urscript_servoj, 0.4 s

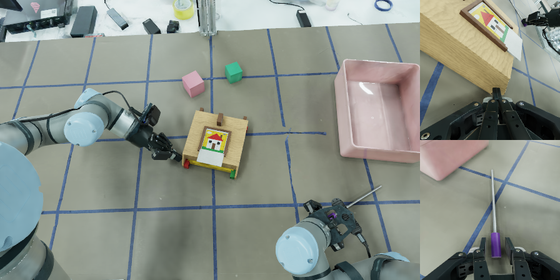R joints 105 -77 161 -185 -128 75, 270 -332 20, 29 -56 -78, -89 -45 0, 35. L joints -84 -121 -109 -77 46 93, 466 106 34, -35 -74 -57, -81 -6 58, 0. Camera 177 -20 801, 41 3 -91, -2 -100 -4
servoj([1.8253, -1.3387, 2.8077, -3.2301, -2.2378, 1.3008]) # right
rq_move(154) # right
servoj([-1.4578, -2.1125, -1.9059, -1.3389, 0.8057, 1.6165]) # left
rq_move(254) # left

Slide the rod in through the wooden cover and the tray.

servoj([1.8221, -1.3318, 2.8073, -3.2372, -2.2356, 1.2973]) # right
rq_move(255) # right
rq_move(255) # left
